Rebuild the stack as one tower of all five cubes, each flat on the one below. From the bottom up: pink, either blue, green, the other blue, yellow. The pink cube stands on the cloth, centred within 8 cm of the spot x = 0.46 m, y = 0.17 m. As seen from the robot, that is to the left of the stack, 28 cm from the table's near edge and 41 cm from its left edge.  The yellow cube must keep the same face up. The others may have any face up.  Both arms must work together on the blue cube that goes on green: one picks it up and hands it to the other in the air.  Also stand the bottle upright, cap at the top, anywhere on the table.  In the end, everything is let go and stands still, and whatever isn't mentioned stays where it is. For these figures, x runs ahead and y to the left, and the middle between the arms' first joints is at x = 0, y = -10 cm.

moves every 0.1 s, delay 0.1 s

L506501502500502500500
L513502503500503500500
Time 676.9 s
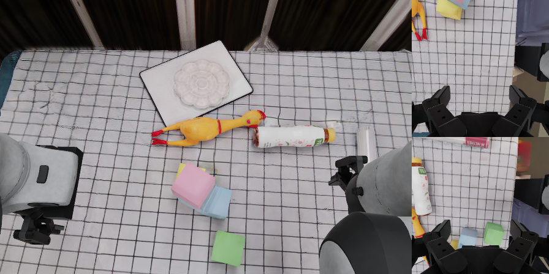C569 R557637270500600500501500400085e555554151 L436637274501600500497500400085e430554156

L531505508500508500500
L547508512500512500500
L567512518499517500500
L580515522499520500500
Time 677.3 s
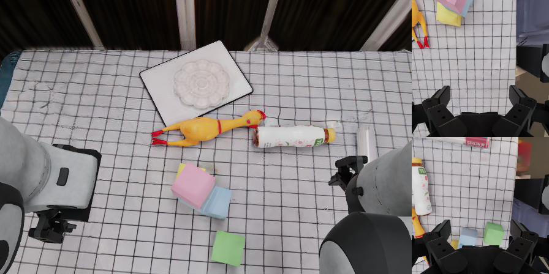C569 R557637270500600500501500400085e555554151 L444638275500600501490501401085e430553158

L588517525498522500500
L591519527497523500500
L591520528497523499500
L589521529497523499500
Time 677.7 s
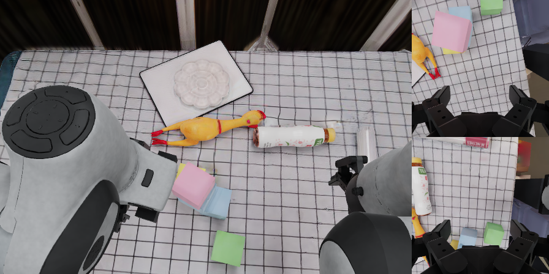C569 R557637270500600500501500400085e555554151 L469641280499600503468502405085e430549169

L573527525497519499500
L557531521496515499500
L533530515497509499500
L516525511497506499500
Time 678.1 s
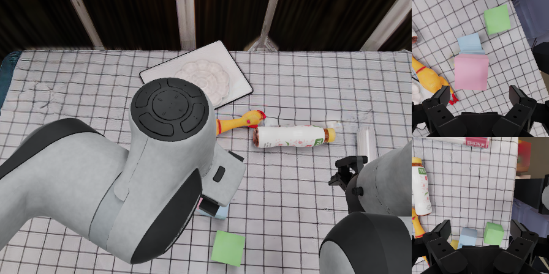C569 R557637270500600500501500400085e555554151 L491647285500600502452501413085e435546184

L506516508498503500500
L503508506
L502504505
L502502505
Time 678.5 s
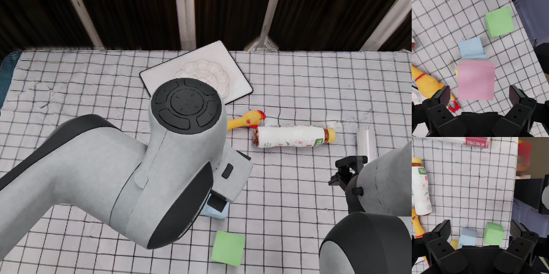C569 R557637270500600500501500400085e555554151 L493652286500600500450500414085e437546190

L501503504
L501503504
L501504504
L501503503
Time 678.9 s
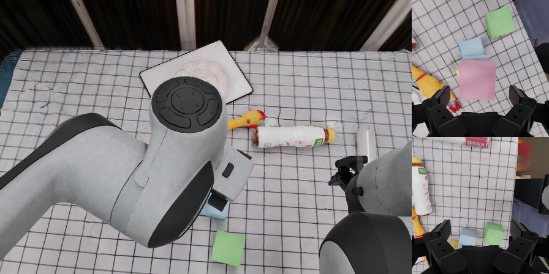C569 R557637270500600500501500400085e555554151 L493652286500600500449500414085e437546190

L500502503
L499501502
hold
hold
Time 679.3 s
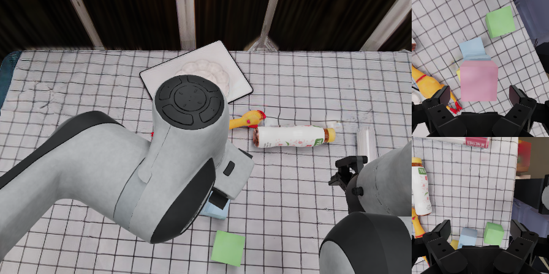C569 R557637270500600500501500400085e555554151 L494653287500600499448499414085e437546191

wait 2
L499503500
L499506500
L499515500
L498523500
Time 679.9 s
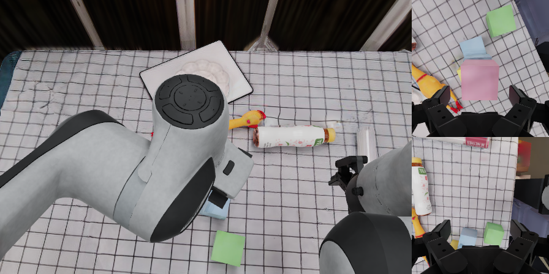C569 R557637270500600500501500400085e555554151 L494653288500600500448500414085e437546192

L497535499
L495543499
L495543498
L494539498
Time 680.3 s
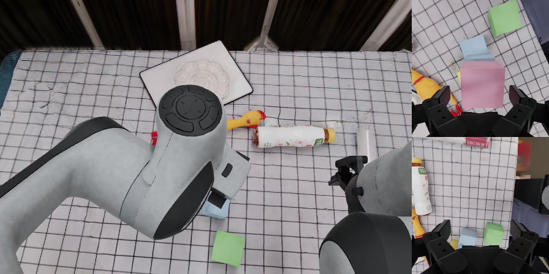C569 R557637270500600500501500400085e555554151 L494661289500600500448500415085e439546197

L495529498500500500500
L496520498
L496511498
L496506497
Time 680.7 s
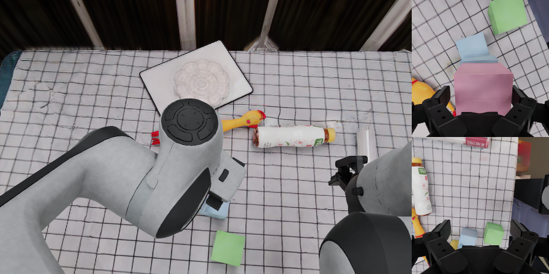C569 R557637270500600500501500400085e555554151 L493670289500600499447499415085e440547202

L496503497
L496502497
L495502496
L495502496
L496502496
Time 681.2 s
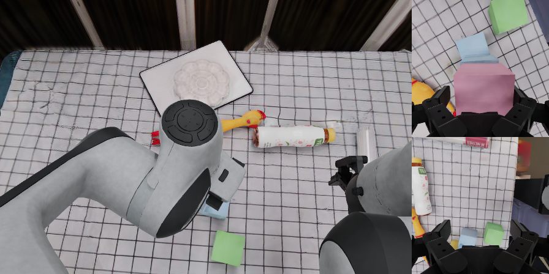C569 R557637270500600500501500400085e555554151 L493671289500600499447499415085e440547202

L497501497
L498499498
L499498498
L499497499
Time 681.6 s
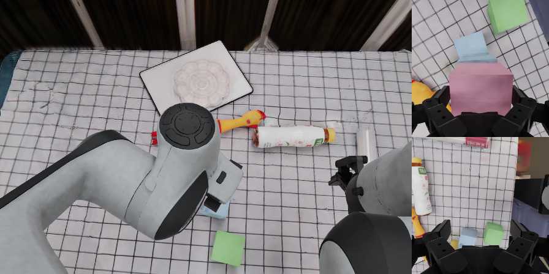C569 R557637270500600500501500400085e555554151 L492672289500600499447499415085e440547202

L500497499
L500498499
hold
hold
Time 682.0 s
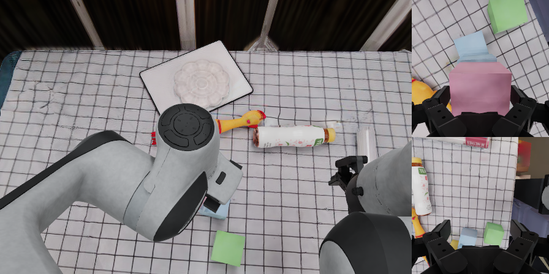C569 R557637270500600500501500400085e555554151 L492671288500600500447500415085e440547201

hold
hold
hold
L500500500500499500460
L500500500500499500460
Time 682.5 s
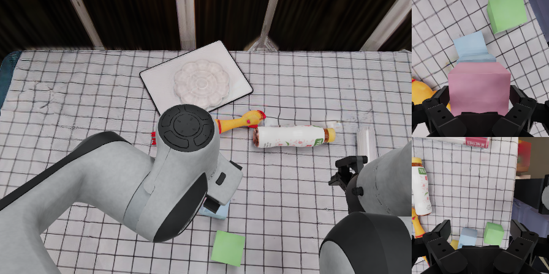C569 R557637270500600500501500400085e555554151 L492671288500600500447500415083e440547201

L501500500500499500460
L501500500500499500460
L501500500500499500460
L501501500500500500460
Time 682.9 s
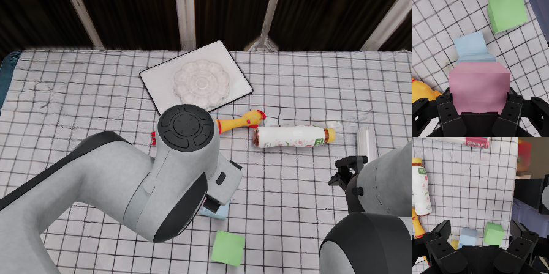C569 R557637270500600500501500400085e555554151 L492671288500600500448500415062e440547201

L500501500500500500460
L500500500500500500460
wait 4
L500495500
L500489500
L498472501
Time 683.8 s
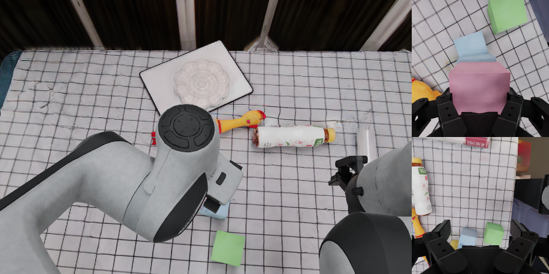C569 R557637270500600500501500400085e555554151 L492671288500600500448500415062e440547201

L496457501
L475454505499495500490
L456456511499491500490
L437479515498487499490
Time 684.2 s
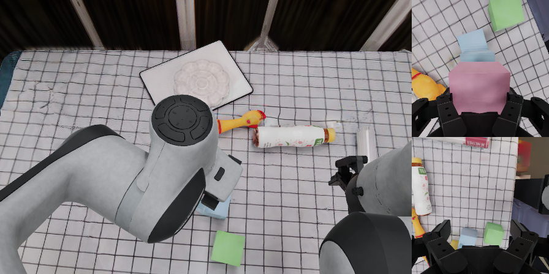C569 R557637270500600500501500400085e555554151 L489662290499600502450501413062e438546196

L427501516497486499490
L424523514497486499490
L426537513497486499490
L431546515499487499490
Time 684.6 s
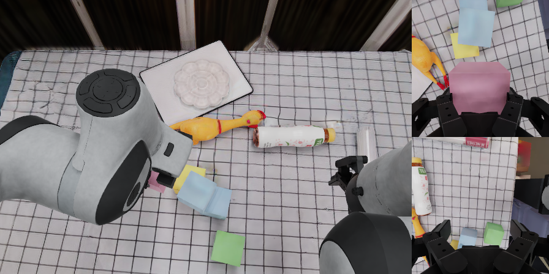C569 R557637270500600500501500400085e555554151 L467661296499600501466501406062e435546193

L436552517499487499490
L439558518499487499490
L441561520499487499490
L443563520499487500490
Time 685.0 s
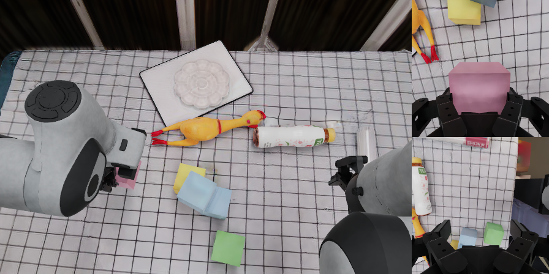C569 R557637270500600500501500400085e555554151 L447675300500600501482501402062e434547202

L445563520499488500490
L458557517499491500490
L470551516499493500490
L484537515
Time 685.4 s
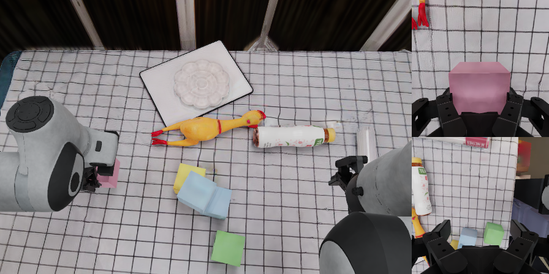C569 R557637270500600500501500400085e555554151 L431691302500600501496501400062e431550216

L493526515
L497515514
L497508512
L497505511
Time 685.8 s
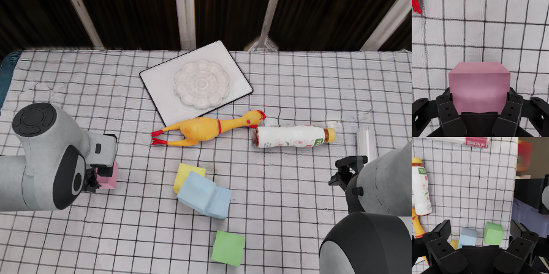C569 R557637270500600500501500400085e555554151 L429699303500600500498500400062e431553224

L497504510
L497504509
L497504509
L498504508
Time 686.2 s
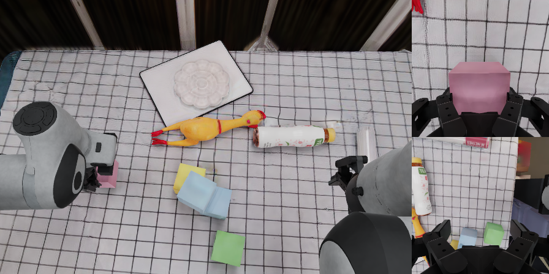C569 R557637270500600500501500400085e555554151 L429699304500600500498500400062e431553225

L498504506
L499503503
hold
hold
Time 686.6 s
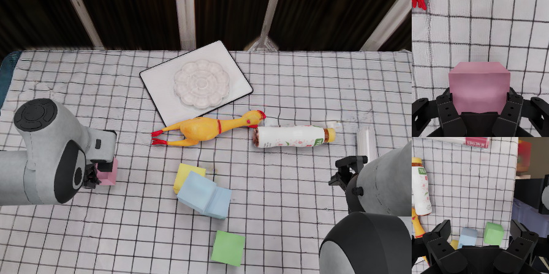C569 R557637270500600500501500400085e555554151 L428700306500600500498500400062e430554227

L501498499
L501498499
L501498499
L500498499
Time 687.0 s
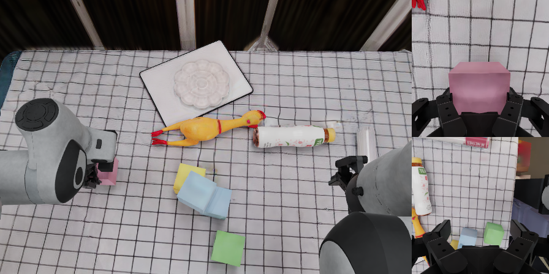C569 R557637270500600500501500400085e555554151 L428700306500600500498500400062e431554227

L500498499
L500498499
L500498499
L501498499
L501500499
L501501499
L501505499
L501509498
L501513498
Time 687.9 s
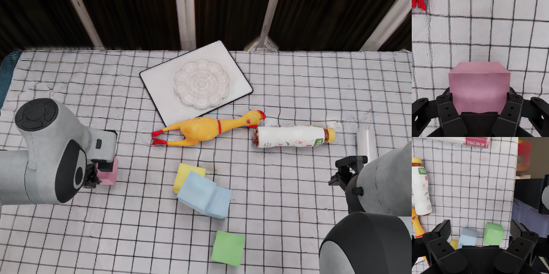C569 R557637270500600500501500400085e555554151 L428700307500600500497500400062e431554228

L501517497
L501517497
L501515497
L501511497
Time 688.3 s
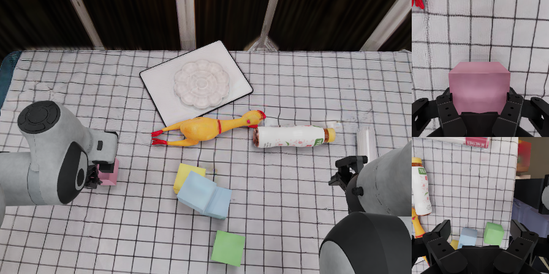C569 R557637270500600500501500400085e555554151 L428703307500600501497500400062e431555229

L501508498
L501506498
L501506498
L501506498
L501505498
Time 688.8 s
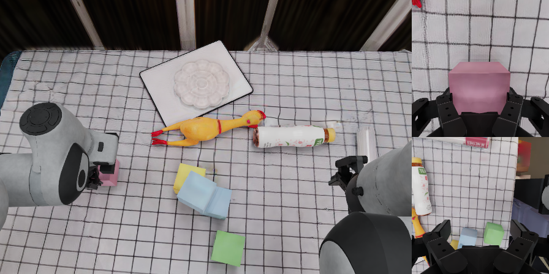C569 R557637270500600500501500400085e555554151 L428704306500600500497500400062e431556230

L501504499
L501502499
hold
hold
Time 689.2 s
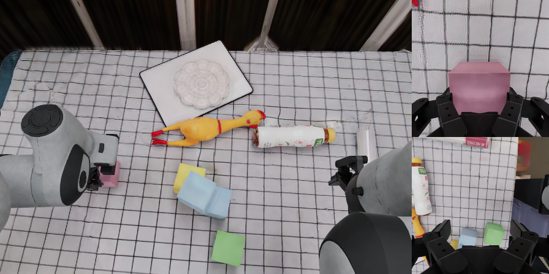C569 R557637270500600500501500400085e555554151 L428705306500600500498500400062e431556231

hold
hold
L500499500500501500524
L500499500500501500524
L500499500500500500524
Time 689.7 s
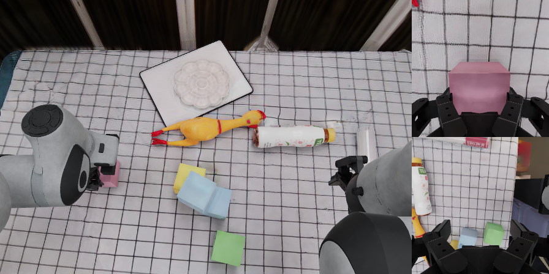C569 R557637270500600500501500400085e555554151 L428705306500600500497500400065e431556231

L500499500500500500517
L500499500500500500508
hold
hold
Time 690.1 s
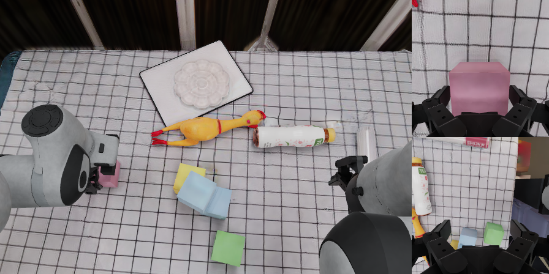C569 R557637270500600500501500400085e555554151 L428705306500600500497500400085e431556231

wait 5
L500493500
L500487500
L503469499
L507454496499501500500
L525442489499505500500
L542434484499509500500
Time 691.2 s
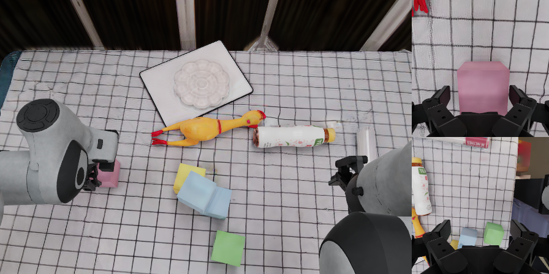C569 R557637270500600500501500400085e555554151 L430698307500600501496501400085e431554226

L560439476498512500500
L571446471498514501500
L576456468498515501500
L577464467498514501500
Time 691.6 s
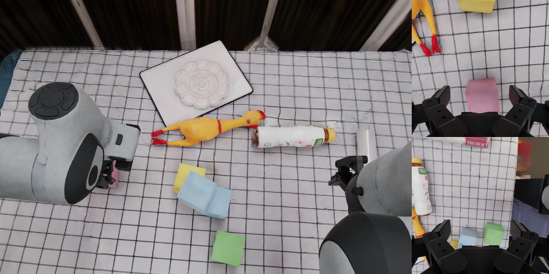C569 R557637270500600500501500400085e555554151 L448681304501600502482502402085e434548211

L576471468498514501500
L576475469498513501500
L575480470498513501500
L575482473498513501500
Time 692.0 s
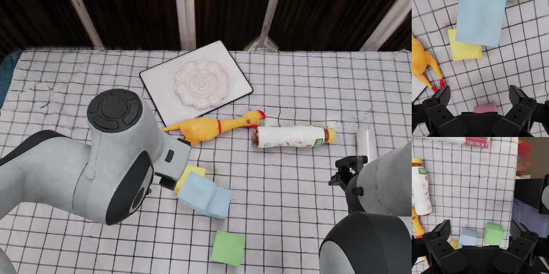C569 R557637270500600500501500400085e555554151 L473672296501600502464502407085e437547201

L562493480497510501500
L548503486497507501500
L526511493497503501500
L511516499497500501500
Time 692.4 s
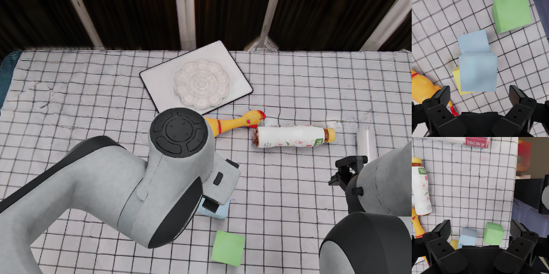C569 R557637270500600500501500400085e555554151 L492670288501600503452503412085e439546199

L504513503497498501500
L502509506498497501500
L503505507
L503503507
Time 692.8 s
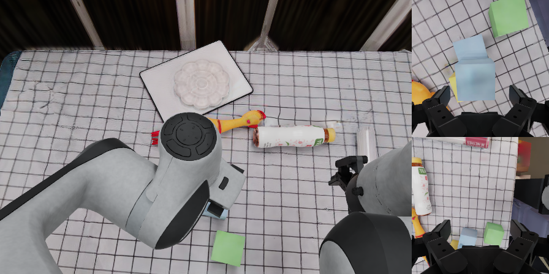C569 R557637270500600500501500400085e555554151 L493673286501600500451501413085e440547201

L502503507
L502503506
L501503506
L500503505
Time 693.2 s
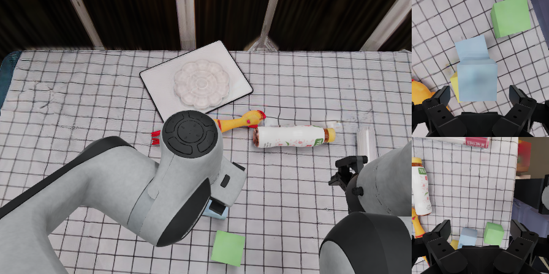C569 R557637270500600500501500400085e555554151 L494673287501600500453501412085e441547202

L499502503
L498501502
hold
L499498499
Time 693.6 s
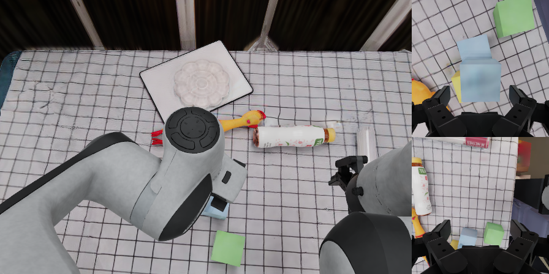C569 R557637270500600500501500400085e555554151 L494674289501600500454500411085e441547204

L499498498
L499498498
L499498498
L499498498
L499498498
L499498498
L499498498
L499502498
L499506498
L499518498
L499529498
L500540498
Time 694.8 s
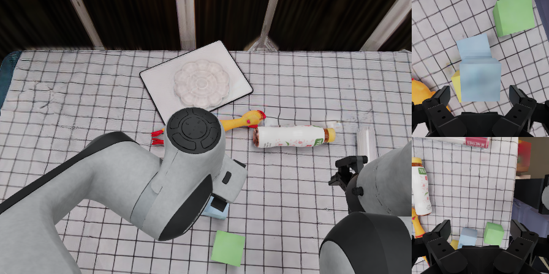C569 R557637270500600500501500400085e555554151 L494674288500600500453500412085e441548205

L501546499
L502540500
L502532501
L502521502
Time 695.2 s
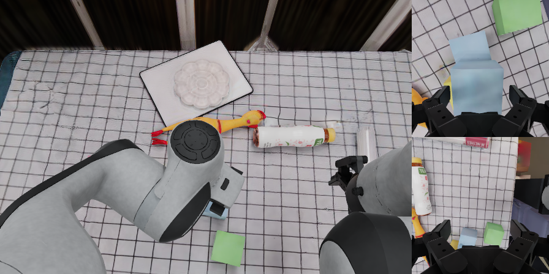C569 R557637270500600500501500400085e555554151 L493684287499600499453498412085e443549211

L502512502
L502508502
L502506502
L502506502
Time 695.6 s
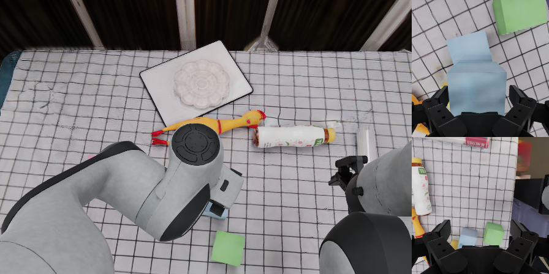C569 R557637270500600500501500400085e555554151 L494687287499600498453498412085e444550213

L502506502
L501506501
L500505500
L500503500
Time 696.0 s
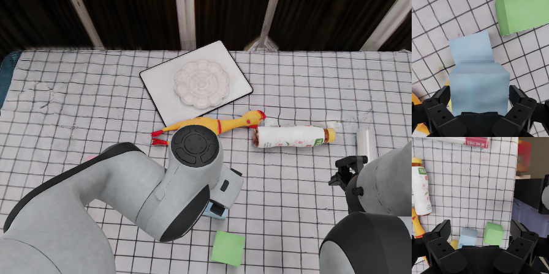C569 R557637270500600500501500400085e555554151 L494688288500600500453500412085e444550214

hold
hold
hold
hold
L499499500500500500460
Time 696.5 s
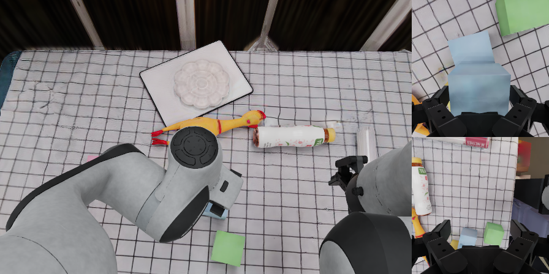C569 R557637270500600500501500400085e555554151 L494689288500600500453500412085e444550215

L500499500500500500460
L500499500500500500460
L500499500500500500460
L500499500500500500460
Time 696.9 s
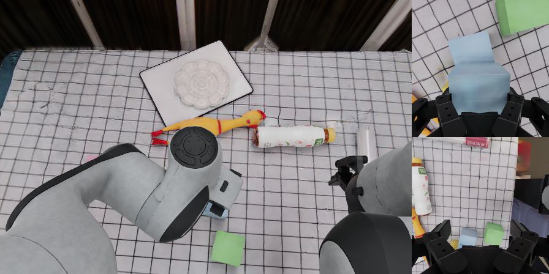C569 R557637270500600500501500400085e555554151 L494689288500600500453500412062e444550215

L500499500500500500460
L500499500500500500460
L500499500500500500460
hold
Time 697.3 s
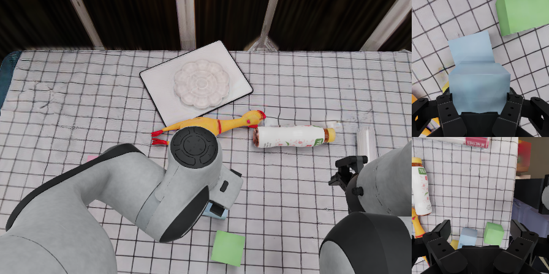C569 R557637270500600500501500400085e555554151 L494688288500600500453500412062e444550214

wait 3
L500493500
L500487500
L497471500
L495456500500499500490
L475449503499495500490
L456447507498491500490
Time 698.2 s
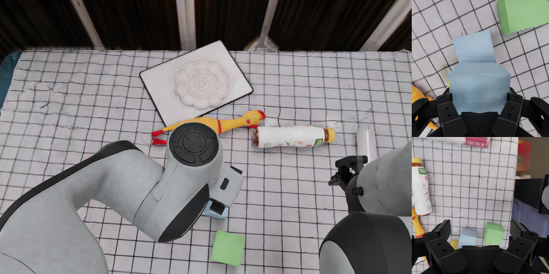C569 R557637270500600500501500400085e555554151 L493682289500600502454501411062e443549210

L435464512498488499490
L422483513498486499490
L417499512497485498490
L417509509496485498490
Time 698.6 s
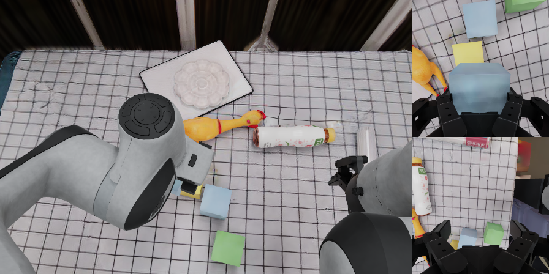C569 R557637270500600500501500400085e555554151 L475671296499600503467503406062e438547201

L419511509497485498490
L421511512498486498490
L424511515499486498490
L425513517499487499490
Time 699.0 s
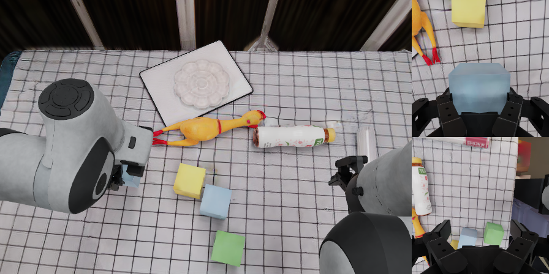C569 R557637270500600500501500400085e555554151 L449673300499600501485501401062e434547202

L441520516499490499490
L455525516499493499490
L477525513
L491523511
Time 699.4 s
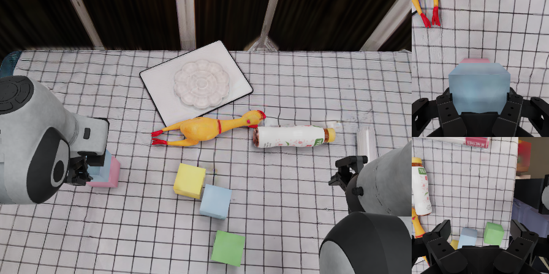C569 R557637270500600500501500400085e555554151 L430677303500600501499501400062e431547206

L499516509
L500509508
L500505508
L500503508
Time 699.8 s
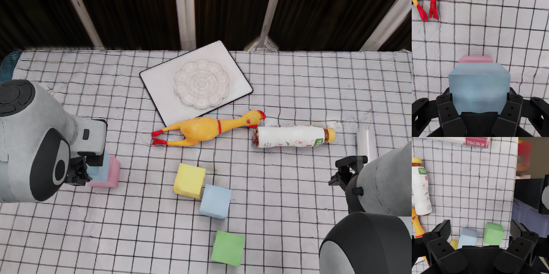C569 R557637270500600500501500400085e555554151 L428682304500600500500500400062e431548211

L501503507
L501503506
L501503505
L501503504
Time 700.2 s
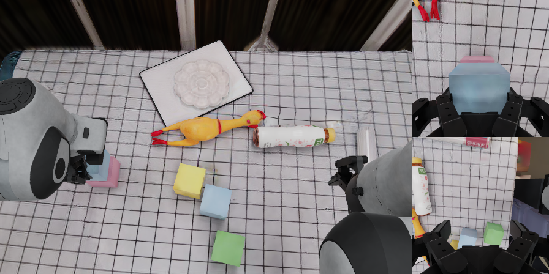C569 R557637270500600500501500400085e555554151 L428682305500600500499500400062e431548211

L501502503
hold
hold
hold
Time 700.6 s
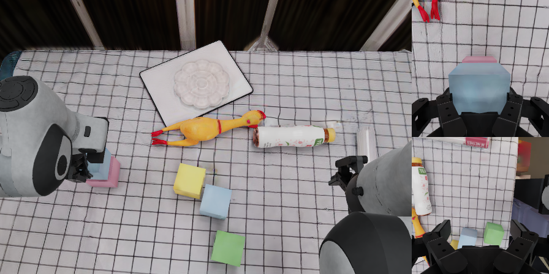C569 R557637270500600500501500400085e555554151 L429683306500600500497500400062e431549213

hold
hold
hold
hold
